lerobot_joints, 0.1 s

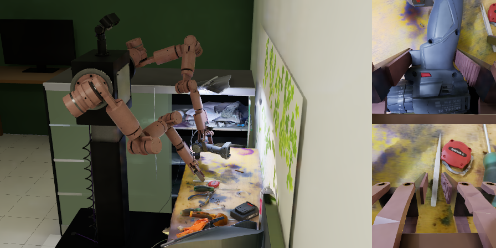R joints -57 109 47 -70 -11 80 57, 400 -22 24, 53 7 -85, 12 -99 -1, 22. L joints -20 76 47 -105 -70 32 -96, 423 153 97, 27 -15 -95, -39 -92 3, 63. Camera 508 -1776 931, -10 93 -34, 99 10 0
{"right_j1.pos": -56.6, "right_j2.pos": 108.6, "right_j3.pos": 46.9, "right_j4.pos": -70.1, "right_j5.pos": -11.2, "right_j6.pos": 79.6, "right_j7.pos": 56.9, "right_grip.pos": 27, "left_j1.pos": -19.6, "left_j2.pos": 76.2, "left_j3.pos": 47.3, "left_j4.pos": -105.1, "left_j5.pos": -69.9, "left_j6.pos": 32.1, "left_j7.pos": -95.7, "left_grip.pos": 77}

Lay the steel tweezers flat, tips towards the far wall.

{"right_j1.pos": -56.4, "right_j2.pos": 108.8, "right_j3.pos": 47.0, "right_j4.pos": -69.2, "right_j5.pos": -11.2, "right_j6.pos": 79.2, "right_j7.pos": 56.8, "right_grip.pos": 27, "left_j1.pos": -19.6, "left_j2.pos": 76.2, "left_j3.pos": 47.3, "left_j4.pos": -105.1, "left_j5.pos": -69.9, "left_j6.pos": 32.1, "left_j7.pos": -95.7, "left_grip.pos": 49}
